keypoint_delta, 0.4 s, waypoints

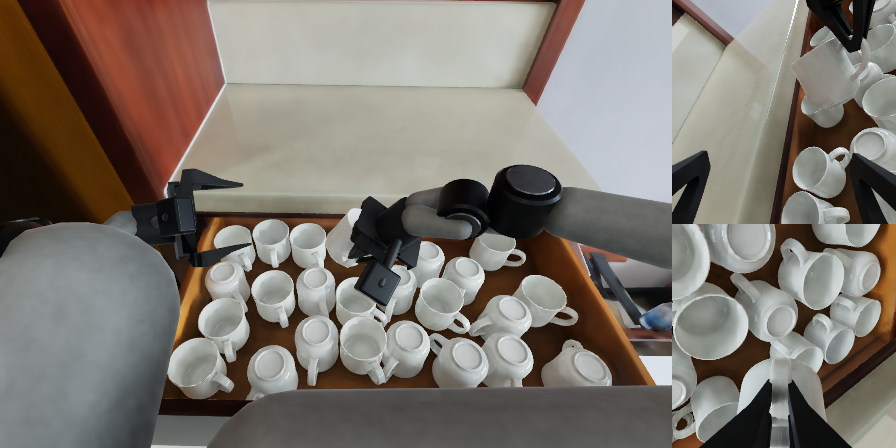R 35 411 330, -50 84 20, -81 -54 24, 9. L -143 349 355, 87 26 42, 14 68 -71, 86. Base. Camera 624, 1 72 70, 100 -1 0

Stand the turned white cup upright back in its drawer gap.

R451522487573513524581536515 L500500500501503496500497503 B500500500
